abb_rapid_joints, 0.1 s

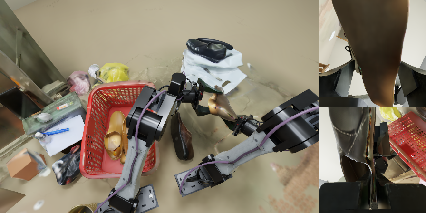R joints -81 113 50 -66 -69 0, 184 -302 284, 89 36 -28, -44 53 -73, 5. L joints -43 135 73 46 65 -106, 244 -304 289, -32 -94 -12, 46 -26 85, 86. Camera -18 35 895, 46 -16 -88, -33 -95 0
T_ROB_R: MoveAbsJ [-81.2,113.1,50.2,-66.1,-69.4,-0.2], vmax, fine, tool0;
T_ROB_R: g_MoveTo 5.3;
T_ROB_L: MoveAbsJ [-42.6,135.3,72.8,46.0,64.8,-106.2], vmax, fine, tool0;
T_ROB_L: g_MoveTo 86.4;

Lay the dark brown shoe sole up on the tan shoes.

T_ROB_R: g_MoveTo 0.0;
T_ROB_L: MoveAbsJ [-43.5,135.2,72.5,47.0,63.0,-106.9], vmax, fine, tool0;
T_ROB_L: g_MoveTo 83.0;
